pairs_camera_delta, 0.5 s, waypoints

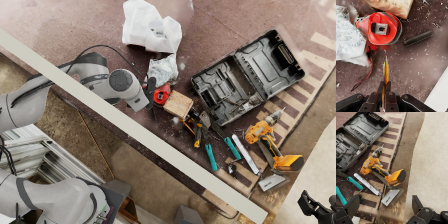R 453 260 837, 17 -29 94, 93 37 -5, 88. L -139 -75 1187, 1 6 100, -17 98 -6, 7. Camera 1257, 0 -17 -99

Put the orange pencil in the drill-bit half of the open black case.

R: grip=+1 | L: position x=+82 y=-45 z=-6 rotation rx=+6.7 ry=+11.1 rz=+23.5 grip=-6
